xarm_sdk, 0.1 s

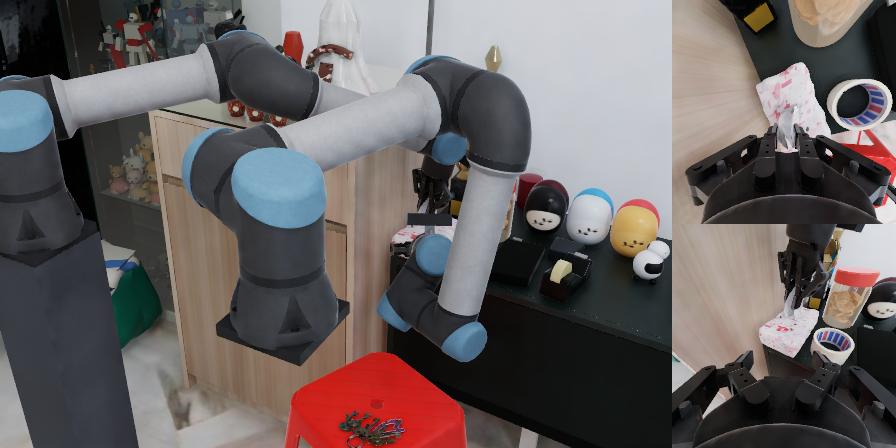R 619 -210 242, 78 41 -47, 46 -89 -1, 85. L 776 -155 259, 3 19 -98, -43 -88 -19, 21. Camera -674 -705 1048, 77 43 -48, 48 -87 0
right.set_servo_cartesian([619.4, -210.2, 241.6, -179.2, -61.9, 26.9])
right.set_gripper_position(848)
left.set_servo_cartesian([776.1, -154.7, 259.0, -169.0, 3.0, -25.3])
left.set_gripper_position(208)

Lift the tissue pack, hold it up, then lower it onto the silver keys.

right.set_servo_cartesian([619.6, -210.1, 241.8, -179.2, -61.9, 26.9])
right.set_gripper_position(847)
left.set_servo_cartesian([775.0, -154.7, 256.8, -169.0, 3.0, -25.3])
left.set_gripper_position(500)
